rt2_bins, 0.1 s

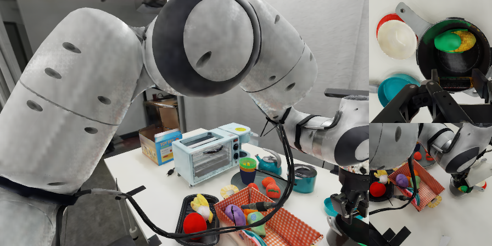R 696 -187 128, 13 -4 -99, -92 36 -14, 49. Camera 104 -282 570, 52 81 -28, 82 -56 -10

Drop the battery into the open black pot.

0 128 128 125 128 128 128 230
